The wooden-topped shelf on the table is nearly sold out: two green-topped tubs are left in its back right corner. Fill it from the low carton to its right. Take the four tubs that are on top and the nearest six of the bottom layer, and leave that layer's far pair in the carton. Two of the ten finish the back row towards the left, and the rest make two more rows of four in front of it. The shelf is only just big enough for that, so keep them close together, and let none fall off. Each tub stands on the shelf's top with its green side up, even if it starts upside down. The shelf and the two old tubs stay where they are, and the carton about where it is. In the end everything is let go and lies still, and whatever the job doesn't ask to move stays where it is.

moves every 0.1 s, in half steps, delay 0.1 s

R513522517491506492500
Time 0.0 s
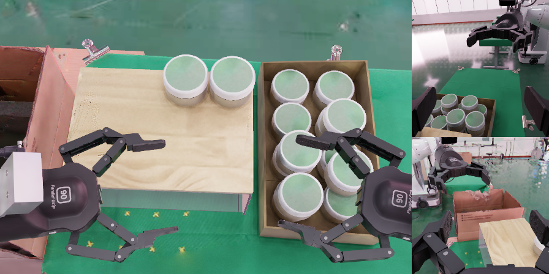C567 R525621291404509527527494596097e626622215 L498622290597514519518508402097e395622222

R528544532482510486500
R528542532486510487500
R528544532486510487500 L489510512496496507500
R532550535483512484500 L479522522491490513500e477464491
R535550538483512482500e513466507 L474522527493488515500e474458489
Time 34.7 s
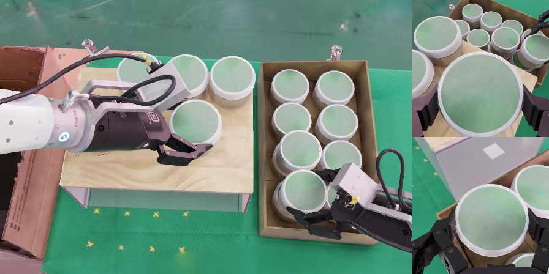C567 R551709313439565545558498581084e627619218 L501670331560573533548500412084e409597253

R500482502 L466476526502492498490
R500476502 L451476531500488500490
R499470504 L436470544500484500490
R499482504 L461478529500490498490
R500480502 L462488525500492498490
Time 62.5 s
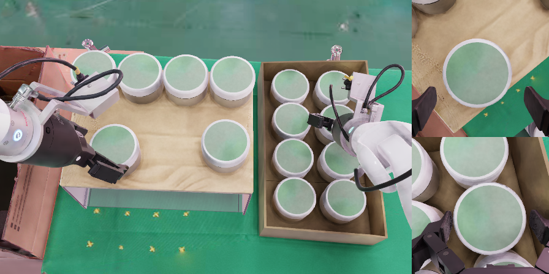C567 R581730358514585551597497477096e584617258 L462680321521594525575501434097e408581253

L496498501
hold
hold
hold
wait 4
R500500500500500500474
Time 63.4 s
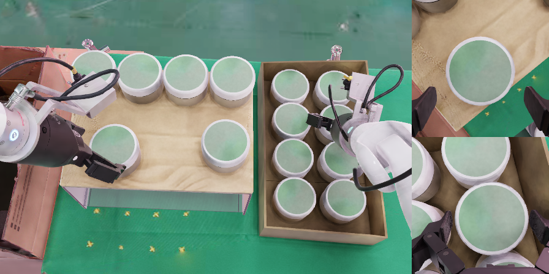C567 R581731358514585551597498477096e583618258 L461680322521594525575501434097e408581253

R502500500500500500474
R502500500500500500482
R500500500500500500488
R500500500500500500488
R500500500500500500488
R500476500
R500450500
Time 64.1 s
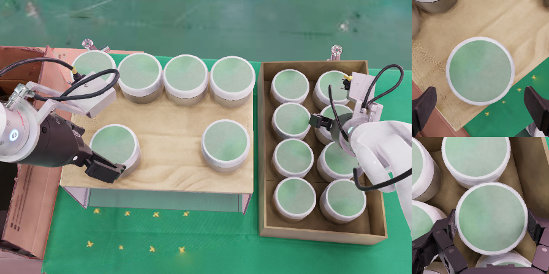C567 R580730357513585550597498477084e584617258 L461680322521594525575501434097e408581253

R505428507
R509422506
R508436502
R501436496498490498490
R494432491496482499490
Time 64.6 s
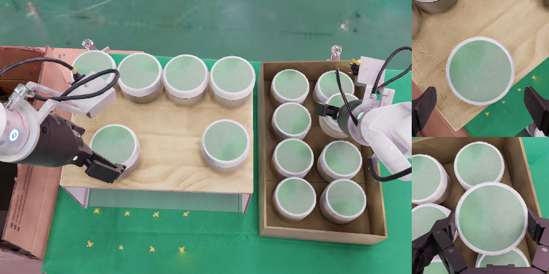C567 R580715357513586550598498479084e591608259 L461680322521594525575501434097e408581253

R491428492498484500490
R485432485498484502490 L505506503
R474436476498482502490 L511514508
R477440475498484502490 L513520509
R469446471498482500490 L511520508
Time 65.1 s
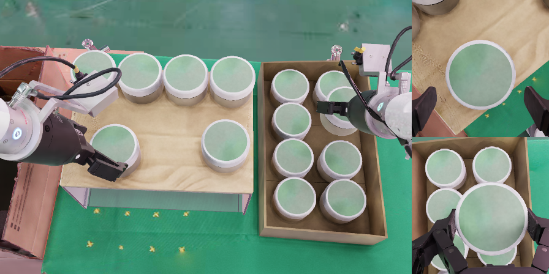C567 R575699352504587549600497496084e599598257 L462681323521594526575501434097e409582253

R464448466496482499490 L511518508
R464452464496482499490 L511518508
R464452466498482502490 L509516506
R466458465498484502490 L507514506
R471462472498488500490 L507512506
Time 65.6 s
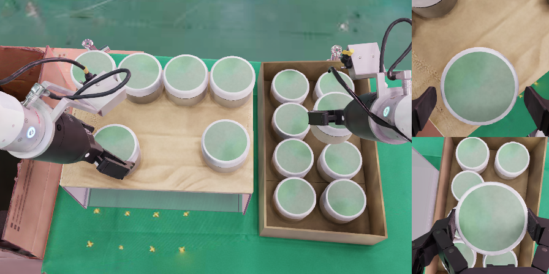C567 R566688342497589545599497512084e603591255 L464684325521594525575501434097e411584255

R477470481498490500490 L505510503
R482476486500490500490e505498497 L504508503
R484478487500492500490e505500497 L504506503
R488482487500494500490 L504506503
R492486490 L502506502
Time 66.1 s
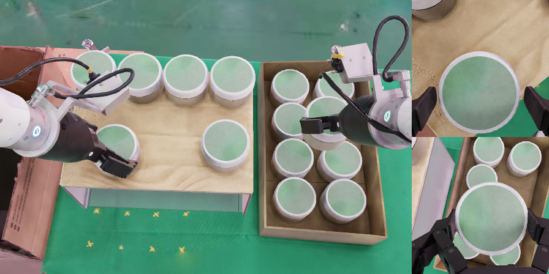C567 R561683337493590543598498521084e604589255 L465686325521594525575501434097e412584256

R491484494500496500490 L502506500
R493486494 L502506500
R491486496500496500490 L504506501
R489484496500494500490 L504506501
R490486498 L502504500
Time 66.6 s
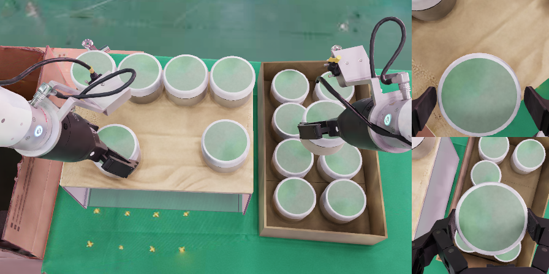C567 R559681334492590542597497525084e605587255 L465686326521594525575501434097e412585256

R496490501 L500504500
R498494502
R497494504
R497494504
R498496502
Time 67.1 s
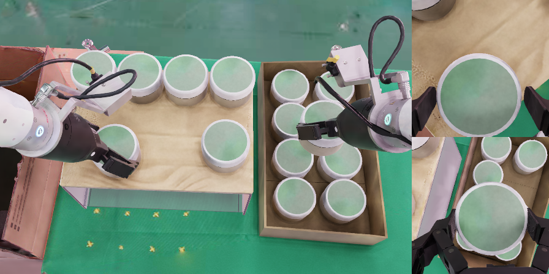C567 R558680334491590542597498526084e605587255 L465687326521594525575501434097e412585256

hold
hold
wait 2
L500500500500500500474
L500500500500500500474
L500500500500500500481
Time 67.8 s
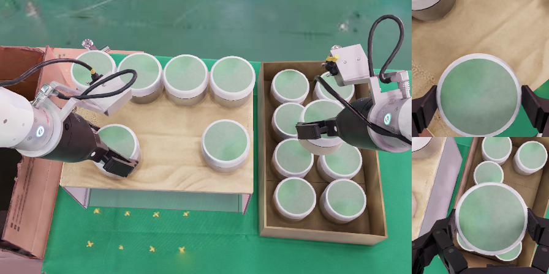C567 R558679334491590542597498526084e604587255 L465687326521594525575501434087e412585256

L500500500500500500487
L500500500500500500487
L500500500500500500487
L504474503
L505448505
L521452535
L536472556
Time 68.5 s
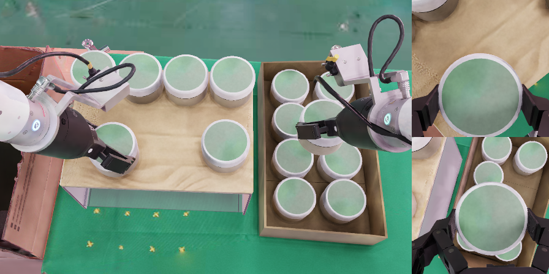C567 R558679334491590542597498526084e604587255 L465682327520595525575501434084e414583258

L538488546
L532500533
L521510529
L518514524
L516512520
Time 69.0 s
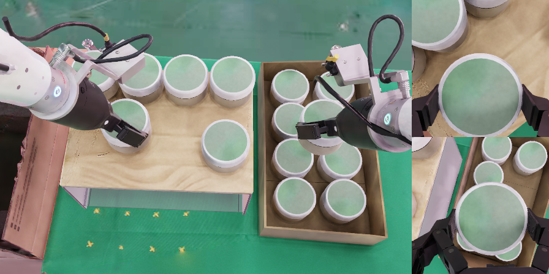C567 R558679334491590542597498526084e604587255 L470682337520595525575501434084e425582264

L515506515
L512506511
L510506510
L510508512
L510508512
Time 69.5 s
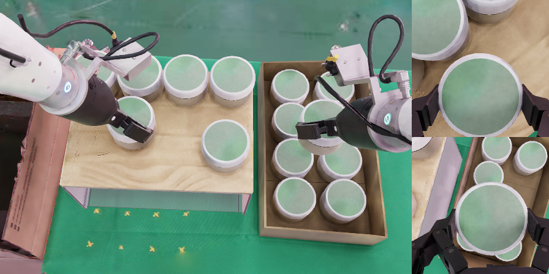C567 R558679334491590542597498526084e604587255 L472685340520595525575501434084e429584266

L510506510
L509502506
L507498504
L506496501
L504496501
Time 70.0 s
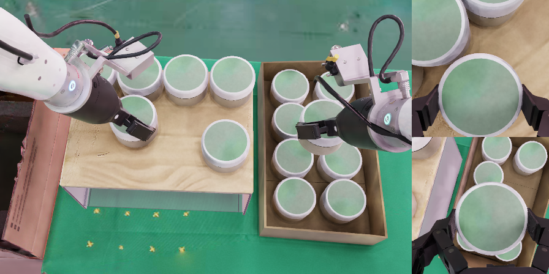C567 R558679334491590542597498526084e604587255 L472687341520595525575501434084e431585266

L504496503
L504498501
hold
hold
hold
hold
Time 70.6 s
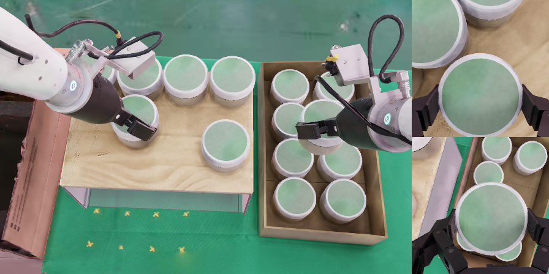C567 R558679334491590542597498526084e604587255 L473686341521594525575501434084e431585266

L500500502500500500514
L500498500500500500514
L500498500500500500511
hold
L495478495
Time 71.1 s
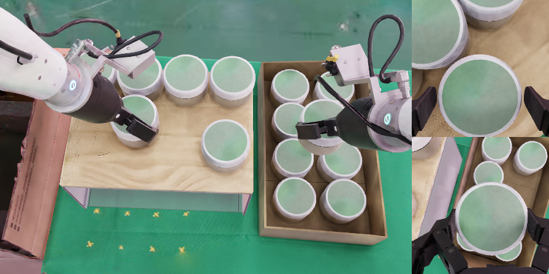C567 R558679334491590542597498526084e604587255 L473686341521594525575501434097e430585266

L494456491
L518442479502502498500
L545442468503506496500
L557468469503510496500
L560494473505508497500
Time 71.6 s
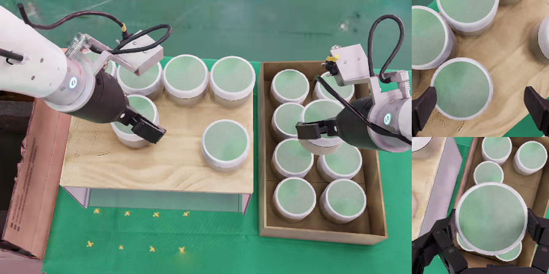C567 R558679334491590542597498526084e604587255 L479676336523594526573500432097e427580265

L565506472505506497500
L540508482
L538512483502506498500
L553516480502508498500
L562516474502508498500
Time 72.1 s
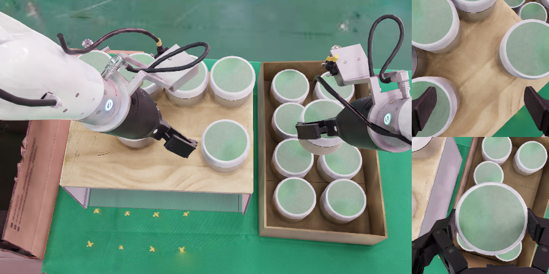C567 R558679334491590542597498526084e604587255 L493676331528592528570500428097e427580264

L540510484
L531510488502504498500
L529512489
L529512486500504500500
L527508489
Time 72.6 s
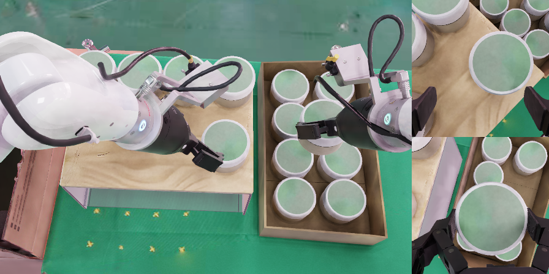C567 R558679334491590542597498526084e604587255 L504678327530591528568500426097e429582266

L520506492502504500500
L516506491
L512508492
L511508494500502500500
L513506495
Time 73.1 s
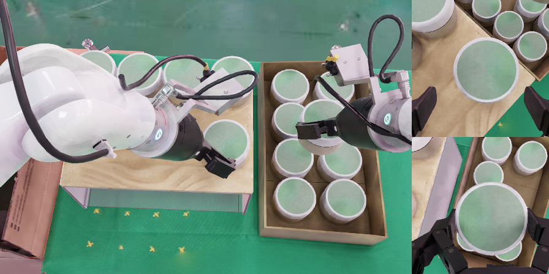C567 R558679334491590542597498526084e604587255 L509679325531591528566501425097e431582266

L513506495
L511506494500502500500
L505506495
L498504498
hold
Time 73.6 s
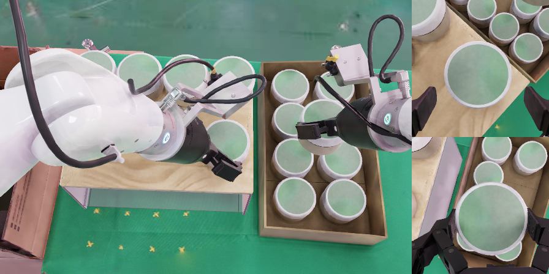C567 R558679334491590542597498526084e604587255 L511679324532591528565500424097e433583267

hold
L507514506
L512522513
L514522513
L512516511
L509512506
L507512506
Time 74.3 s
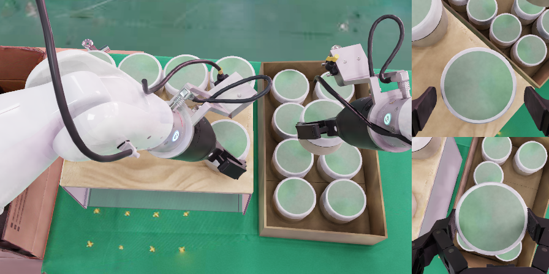C567 R558679334491590542597498526084e604587255 L514683327532591528565501424097e436585268

L507512507
L509512508
L509512506
L505508505
L502504502
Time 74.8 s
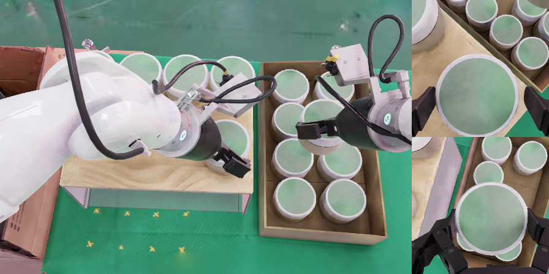C567 R558679334491590542597498526084e604587255 L516686328532591528565501424097e438587269

hold
hold
hold
L500500500500500500474
L500500500500500500474
L500500502500500500481
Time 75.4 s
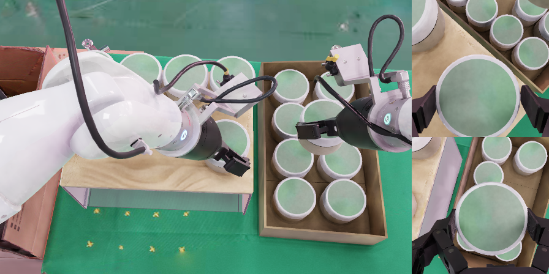C567 R558679334491590542597498526084e604587255 L516686328532591528565501424087e438587269

L500500500500500500487
L500500500500500500487
L500500500500500500487
L483480503
L466460507
L445432518502496498490
L438416524502492498490
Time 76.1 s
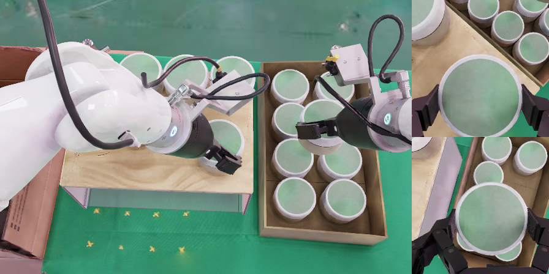C567 R558679334491590542597498526084e604587255 L511682328531591527565501424084e435584268

L423418525502492498490
L418422524502494498490
L416444522500494498490
L425462519500494498490
L431472517500494498490
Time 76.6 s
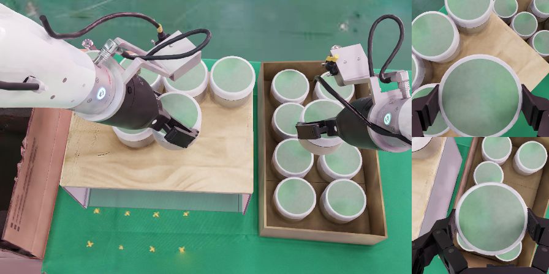C567 R558679334491590542597498526084e604587255 L492667333530591529568501426084e426576263

L459478512
L456484514
L444488513500498498490
L425490517500492500490
L455492509
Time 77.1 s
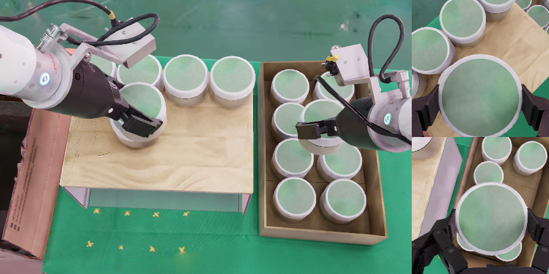C567 R558679334491590542597498526084e604587255 L477664335529591529570501428084e420576260

L457492512
L442492515502498498490
L425494515500492498490
L455496509
L460504508
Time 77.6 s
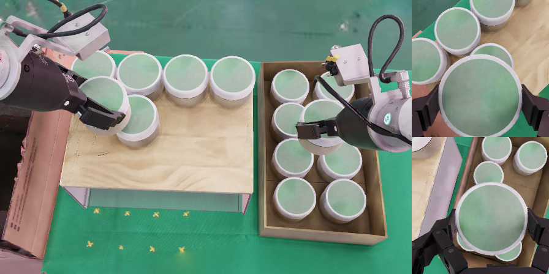C567 R558679334491590542597498526084e604587255 L462664338528591530572501431084e416576258

L447510512502498498490
L428516514500494500490
L455508509
L485528505
L494550507500498498490
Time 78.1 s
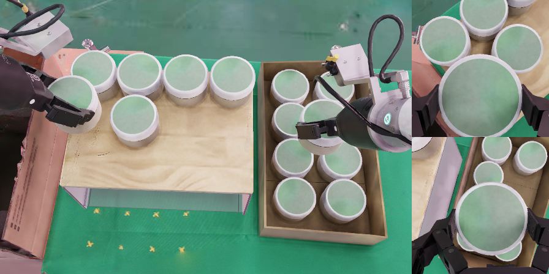C567 R558679334491590542597498526084e604587255 L450668340527591531573501432084e414578257

L487558505
L494546507502498498490
L502534509e493516496
L505526507
L505520505
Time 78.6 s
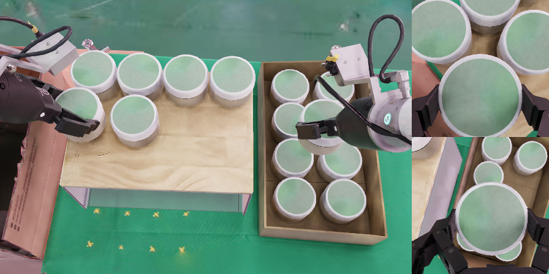C567 R558679334491590542597498526084e604587255 L449680341527591532575501433084e412585257

L507514506500498500490
L505512505
L507510507
L507510507
L507510507
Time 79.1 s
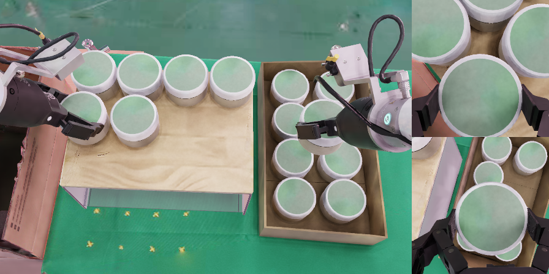C567 R558679334491590542597498526084e604587255 L450684342527591531575500434084e413587257

L505510507
L501504506
L501498506
L501496504
L501496504
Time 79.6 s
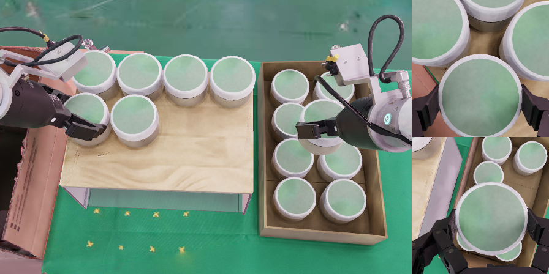C567 R558679334491590542597498526084e604587255 L451686342527591531575500434084e414588258

L501496504
L501496504
L501496504
L502496502
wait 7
R470500496500490502490 L498500500500500500514
R441500490502480502490 L498500500500500500514
R441500490502484502490 L498500500500500500511
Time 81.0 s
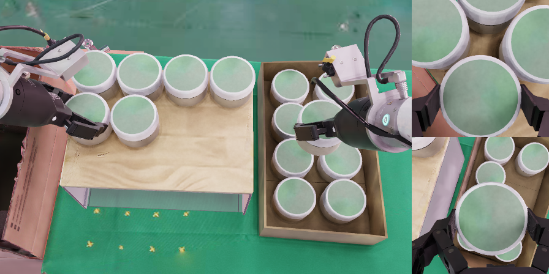C567 R555679334489590542595497530084e604587255 L451685343527591532575501434089e414588258

R443502490500482502490 L498502498
R433504488500478502490
R423502486501478504490
R423502486502478502490 L497494495
R423502486502478502490 L497486495
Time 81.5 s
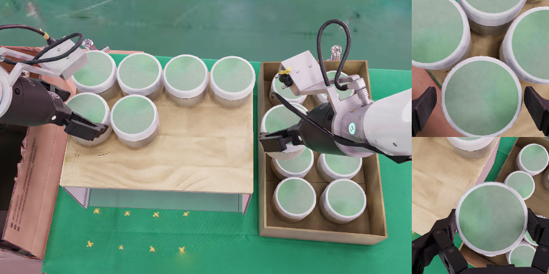C567 R539679331480589540588498547084e600588258 L451685343527591532575501434097e414587258

R421500486503476505490 L496480497
R425502487503476505490 L499474494
R426502485504478503490 L500470492
R423502486504478503490 L498468491
R423504488504476503490 L507464485502504498500
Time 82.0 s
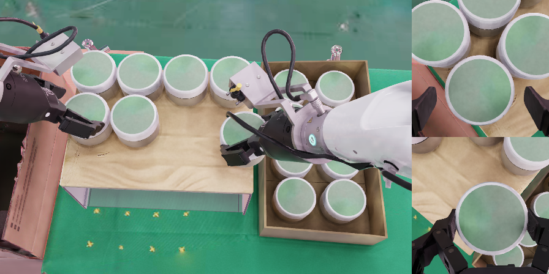C567 R521680328470588538577498564084e594590260 L451679342527591532575501434097e412584256

R426508491503480505490 L518462479502506498500
R435508491503482505490 L518468481
R449512498503486505490 L524476482502504498500
R459514502502492502490 L524484480
R465514501502494502490 L520488484502504498500
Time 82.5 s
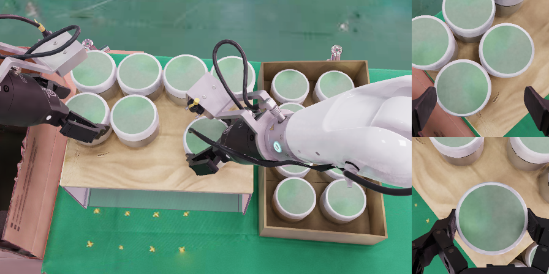C567 R505682327462586535565498576084e588593263 L456672337530590532573500431097e409581253

R471512500 L516490491
R485514503 L514492491
R491512502 L514494493502502500500
R493510503 L509496494
R493510503 L509498496500502500500
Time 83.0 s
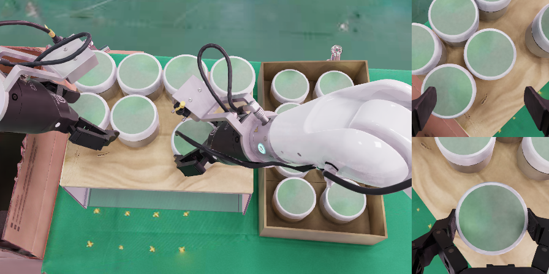C567 R501685328461585535564498577084e585595264 L460670333531589533571501430097e407580252

R491510502 L511498494
R491510502 L514498493
R494508501 L509498496
R498506500
hold
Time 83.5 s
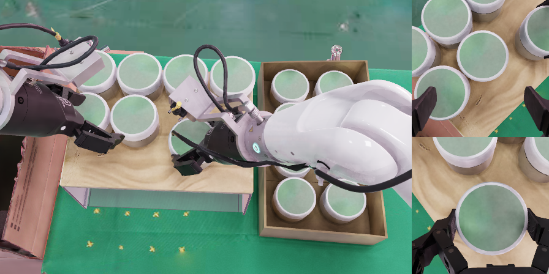C567 R499686328461585535564498577084e584596264 L463669332532589532570500429097e407580251

hold
hold
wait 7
R498498500500500500514
R498498500500500500514
R500498500500500500511
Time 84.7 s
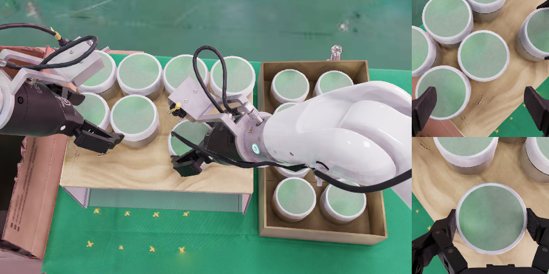C567 R499686328461585535563498577089e584596264 L462669332531589532571501429097e407580251

hold
R507478495
R514458493
R537462487498500500500
R559480479495502497500
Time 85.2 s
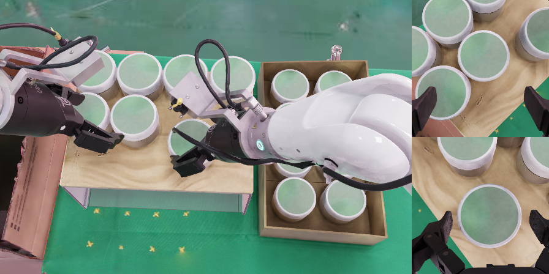C567 R501681328460585535563498578096e586594264 L462669332531589532571501429097e407580252

R557492481495504497500
R552504484496502497500 L513504497
R561520482496502497500 L526508493498500502500
R569530481495504497500 L532510492
R546524483495504497500 L524506495498500502500
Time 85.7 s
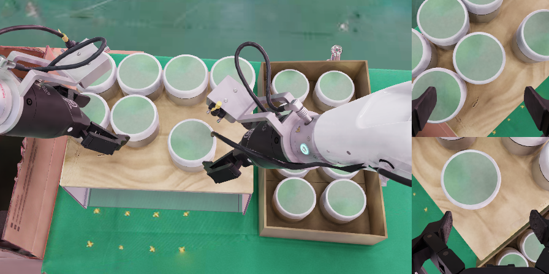C567 R516681324463587533565499576096e595592260 L465670332531590532571500430097e408580252

R544524484495504497500 L528508493497498504500
R555532481 L535512491497498505500
R569540479495504497500 L545512491497502505500
R548526485495504497500 L529508496
R544524486 L532508492497500504500
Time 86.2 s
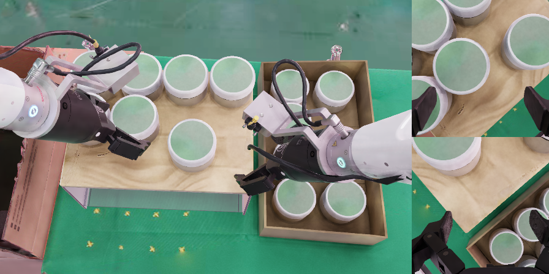C567 R529688320466589531567500574096e603595255 L473673330528591530572501431097e413579256

R555532482495502497500 L537512491495498503500
R568538479493506496500 L547512489495500503500
R544524484 L530510492
R542534484496504497500 L526508493497500504500
R546544485497502495500 L530510492497500505500
